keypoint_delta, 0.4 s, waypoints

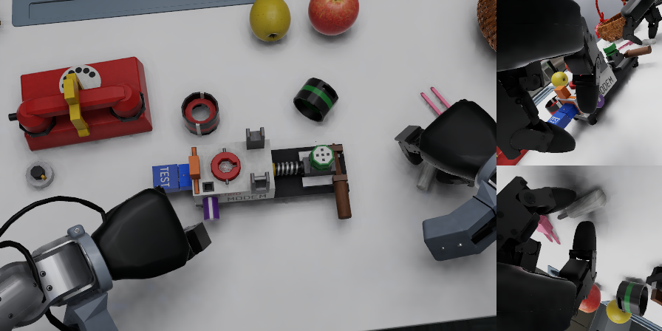R 242 760 276, 7 98 17, -81 -4 58, 23, tips 5 68 127, 3 99 122, -41 42 60. L -100 701 153, -4 95 31, -98 2 -19, 28, tips 5 -65 119, 1 -107 125, -40 -49 61. Camera 776, 0 94 34, 100 0 0

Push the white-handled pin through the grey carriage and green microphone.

R500505499499499500506501494t500499500i500500500 L500500500495499499507499501t500499500i500501500m500500500
